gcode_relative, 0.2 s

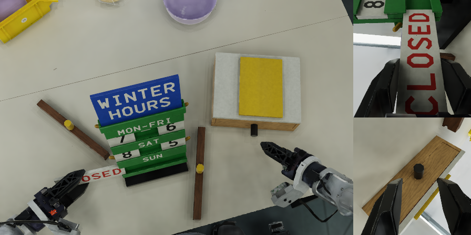R 245 -239 55, 72 41 -55, 22 62 75, 37. L 271 156 84, 49 -86 -15, -20 6 -98, 42. Camera 77 9 939, 30 -8 -95, -24 -97 0

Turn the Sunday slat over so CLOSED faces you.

T1 G91 G1 X0.0 Y0.0 Z0.0 A0.0 B0.0 C0.0 S38.3
T2 G91 G1 X-0.3 Y-8.5 Z-0.4 A-0.4 B-0.2 C0.1 S0.0
